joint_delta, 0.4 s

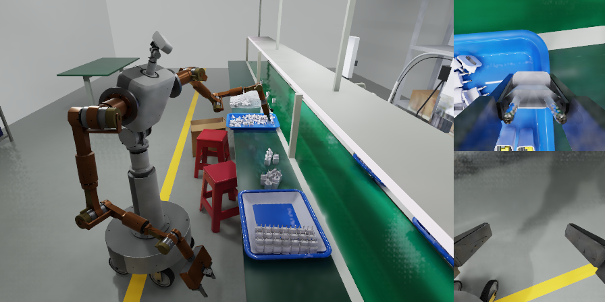R joints 115 -88 -68 -78 11 51 -7, 605 -443 -189, 49 -2 -87, -1 -100 1, 84. L joints 60 47 -120 -73 -41 83 5, 607 905 96, 35 7 -93, 20 -98 0, 33. Base. Head 48 45. Camera 921 -1166 857, -28 85 -45, 95 31 0

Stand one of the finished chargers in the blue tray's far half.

L470474481651510429565467 B500500500 E499499
